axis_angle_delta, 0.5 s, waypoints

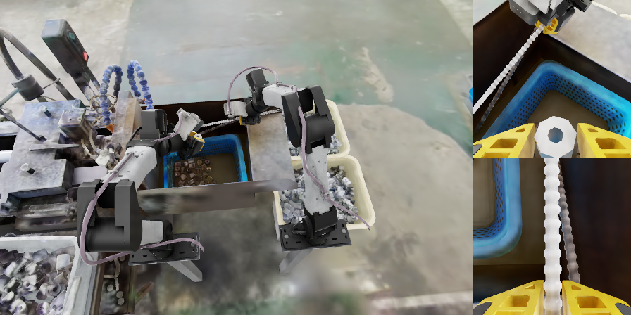R 462 -49 45, 27 41 -87, 95 4 31, 10. L 313 109 156, 49 -62 -61, -79 -62 -1, 28. Camera -197 9 922, 49 -2 -87, -8 -100 -2

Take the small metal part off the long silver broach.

right position: 0.3 2.2 -3.6; rotation: -0.85 -0.43 0.31 8.7; gripper: 0.0
left position: 0.0 0.0 0.0; rotation: -0.51 0.58 0.63 0.1; gripper: 2.6
